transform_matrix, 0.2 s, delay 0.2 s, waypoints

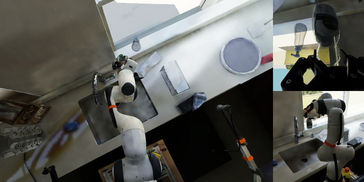R 757 -256 309, 71 -17 -68, 22 98 -1, 65. Camera 384 -181 1332, 13 -6 -99, -44 -90 0
matrix: -0.665 0.221 0.714 0.757 0.146 0.975 -0.166 -0.256 -0.733 -0.006 -0.680 0.309; gripper: 0.065

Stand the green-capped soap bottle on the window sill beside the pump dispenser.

matrix: -0.671 0.048 0.740 0.841 0.041 0.999 -0.028 -0.308 -0.741 0.012 -0.672 0.299; gripper: 0.026
